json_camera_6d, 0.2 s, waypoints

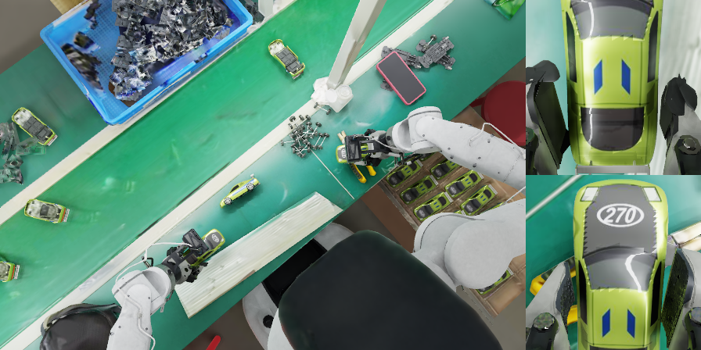R 276 -66 1116, -50 17 85, -8 -99 15, 58. L -191 228 1071, 37 -19 91, 66 74 -12, 58. Camera 1168, 0 -16 -99
{"right": {"position": [0.276, -0.066, 1.116], "rotation": [-0.864, -0.004, -0.503, -0.083, -0.985, 0.150], "gripper": 0.058}, "left": {"position": [-0.191, 0.228, 1.071], "rotation": [0.652, -0.645, -0.400, 0.662, 0.741, -0.116], "gripper": 0.058}}

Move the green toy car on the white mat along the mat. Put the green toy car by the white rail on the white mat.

{"right": {"position": [0.237, -0.021, 1.110], "rotation": [-0.848, 0.093, -0.521, -0.204, -0.966, 0.160], "gripper": 0.042}, "left": {"position": [-0.151, 0.228, 1.072], "rotation": [0.666, -0.624, -0.409, 0.634, 0.762, -0.130], "gripper": 0.042}}
